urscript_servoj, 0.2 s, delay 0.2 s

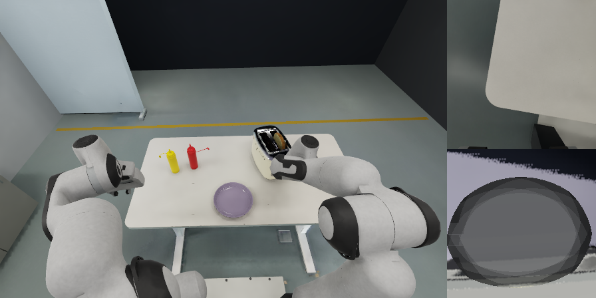R joints 5 4 -4 -135 9 154 24, 555 -240 111, 25 6 -96, 26 -97 0, 0. L joints 20 -26 11 -139 5 113 63, 346 473 251, -1 0 -100, 19 -98 0, 35. Camera -83 61 961, 68 2 -74, 0 -100 -2
servoj([0.0839, 0.0689, -0.0760, -2.3626, 0.1524, 2.6853, 0.4140]) # right
rq_move(255) # right
servoj([0.3476, -0.4483, 0.1930, -2.4208, 0.0937, 1.9736, 1.0922]) # left
rq_move(139) # left

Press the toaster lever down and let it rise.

servoj([0.0768, 0.0630, -0.0695, -2.3675, 0.1537, 2.6807, 0.4120]) # right
rq_move(137) # left
